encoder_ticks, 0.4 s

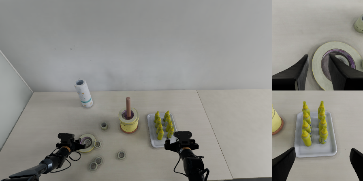R joints -3 38 -27 3 36 -4, 217 -303 204, 76 -5 -65, -4 -100 3, 99. L joints 3 80 -13 20 -20 -15, 290 286 69, 74 -7 -67, -9 -100 0, 35. Camera -92 -54 963, 66 -4 -75, -4 -100 2
2018,2475,1744,2087,2457,1999,99,2077,2959,1897,2279,1822,1875,35

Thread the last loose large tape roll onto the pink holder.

2018,2475,1744,2087,2457,1999,100,2079,2963,1907,2281,1816,1887,35
